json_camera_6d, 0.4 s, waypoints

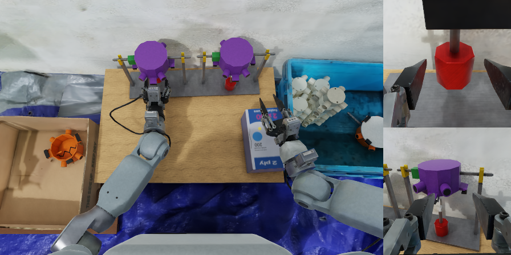R 238 -89 840, -28 -87 40, 96 -27 7, 45. L -134 -193 1036, -3 -87 49, 100 -4 0, 65. Camera 1184, -2 -28 -96
{"right": {"position": [0.238, -0.089, 0.840], "rotation": [-0.045, -0.402, -0.915, 0.959, -0.274, 0.073], "gripper": 0.045}, "left": {"position": [-0.134, -0.193, 1.036], "rotation": [-0.019, -0.487, -0.873, 0.999, -0.036, -0.001], "gripper": 0.065}}

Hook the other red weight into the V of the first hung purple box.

{"right": {"position": [0.239, -0.089, 0.840], "rotation": [-0.045, -0.402, -0.914, 0.959, -0.274, 0.073], "gripper": 0.045}, "left": {"position": [-0.130, -0.145, 1.007], "rotation": [-0.015, -0.485, -0.875, 1.000, -0.031, 0.000], "gripper": 0.065}}
